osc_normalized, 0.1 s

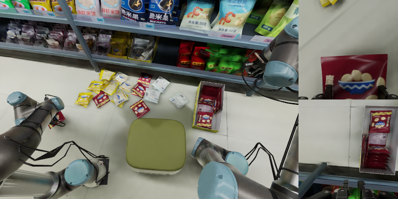R 374 -470 431, 22 -19 -96, 24 96 -14, 18. L 345 683 59, 2 -2 -100, -82 -58 0, 71. Camera -39 23 1003, 46 0 -89, -4 -100 -2

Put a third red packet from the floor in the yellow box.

[0.000, 0.000, 0.000, 0.000, 0.000, 0.000, 0.58, 0.054, -0.033, 0.006, -0.001, 0.000, -0.039, -0.15]
